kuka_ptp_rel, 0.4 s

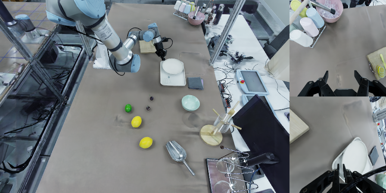R joints 25 -32 70 -96 78 20, 529 -23 49, 39 -31 -87, 68 -54 50, 15. L joints -87 -91 -92 -100 -143 1, 522 754 227, 8 -13 -99, -22 -97 11, 88. Camera 420 -1130 1005, -4 57 -82, 100 6 0

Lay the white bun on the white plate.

R: PTP_REL {A1 1.67, A2 12.61, A3 -12.04, A4 -1.16, A5 15.59, A6 19.11}
R: GRIP(56.3)
